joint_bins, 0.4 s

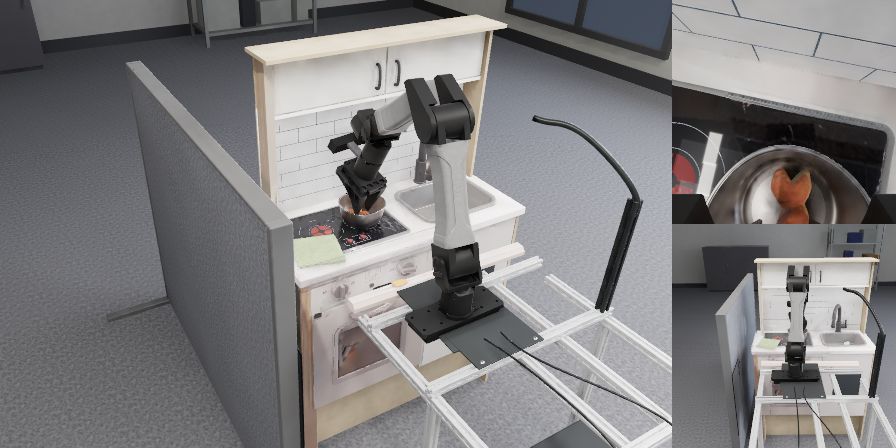R joints -6 110 73 -30 -9 -16, 399 -30 40, 41 12 -91, 21 -98 -3, 35. Camera -691 665 801, 74 -42 -53, -49 -87 1

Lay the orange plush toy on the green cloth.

129 137 133 122 131 127 126
